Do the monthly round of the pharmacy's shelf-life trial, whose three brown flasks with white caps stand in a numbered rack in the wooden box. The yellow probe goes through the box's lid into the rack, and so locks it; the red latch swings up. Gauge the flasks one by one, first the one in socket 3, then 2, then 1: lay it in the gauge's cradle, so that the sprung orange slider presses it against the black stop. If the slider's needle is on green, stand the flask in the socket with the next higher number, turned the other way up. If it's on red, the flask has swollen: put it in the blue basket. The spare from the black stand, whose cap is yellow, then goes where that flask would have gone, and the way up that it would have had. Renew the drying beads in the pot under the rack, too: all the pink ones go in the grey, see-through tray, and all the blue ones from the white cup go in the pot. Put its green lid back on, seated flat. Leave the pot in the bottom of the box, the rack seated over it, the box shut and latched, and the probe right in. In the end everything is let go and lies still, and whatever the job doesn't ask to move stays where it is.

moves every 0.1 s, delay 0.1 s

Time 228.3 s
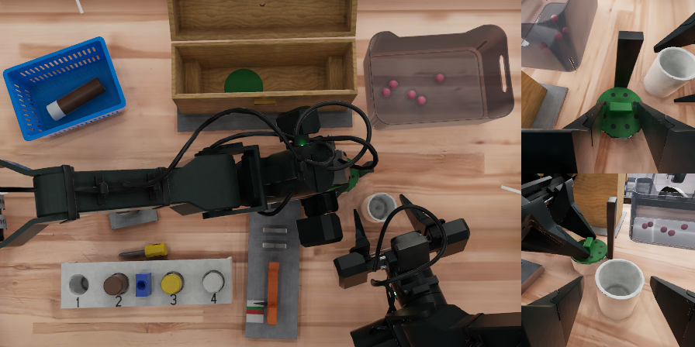C584 R545708262473544586595500530066 L532709273570570514519500402033

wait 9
L492482499
L483465497
L474471491500501500516
L469488487500502500516
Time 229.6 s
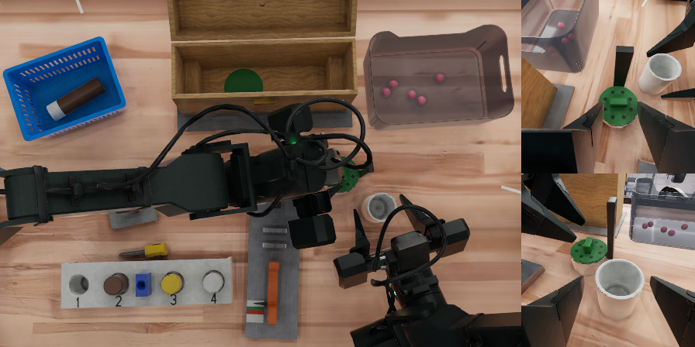C584 R545708262473544586595500530066 L527699272570570513519500402039

L466500485500502501510
L467496484
L467495483500501501500
L468494483
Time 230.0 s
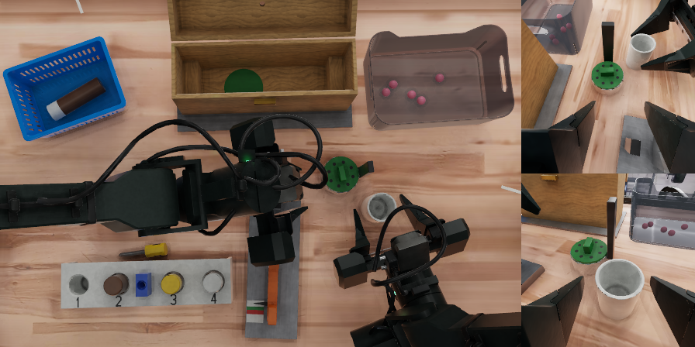C584 R545708262473544586595500530066 L513698265569571511516500401049

L468494483500502501500
L469494482
L469493482500502501500
L469493481
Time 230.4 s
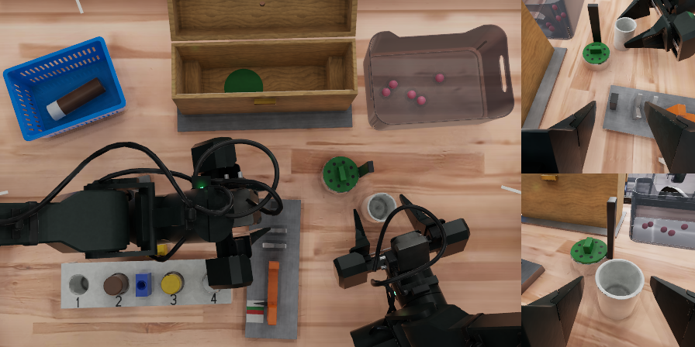C584 R545708262473544586595500530066 L501696257568572510514500401049

L469493481500502501500
L469493481500502500500
L469494481499503501500
L469494481
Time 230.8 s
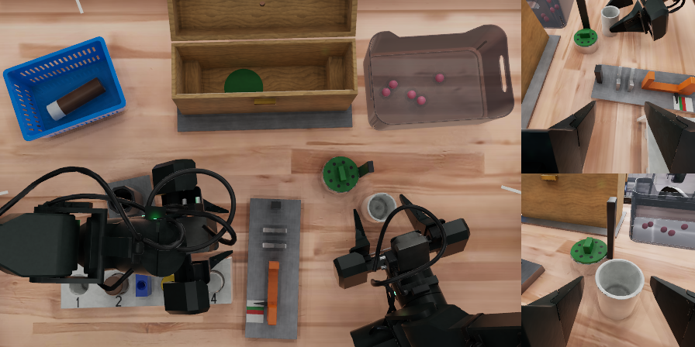C584 R545708262473544586595500530066 L488693250568573507511500401049

L469493481500502500500
L469495481500502500500
L469496481500503501500
L471496483
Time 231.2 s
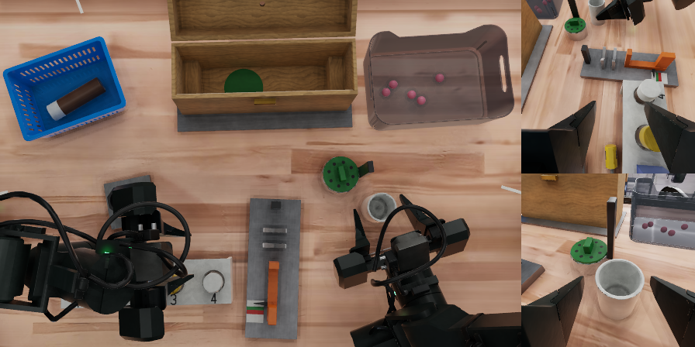C584 R545708262473544586595500530066 L476691242567574505507500400049

L481497489
L485498492500501500500
L485499492
L484500491500501501500
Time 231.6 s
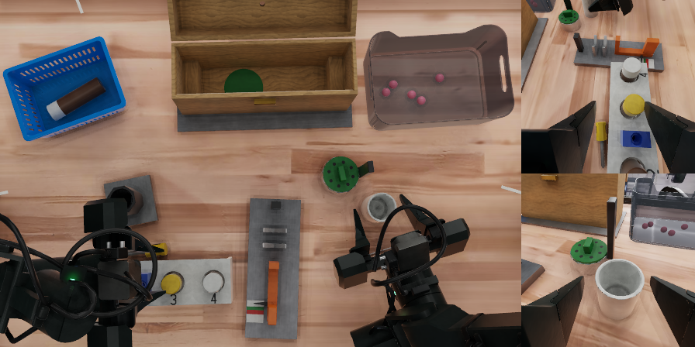C584 R545708262473544586595500530066 L468690238567574504505500400049

L487500493
L490500495499501500500
L493499496
L494500497
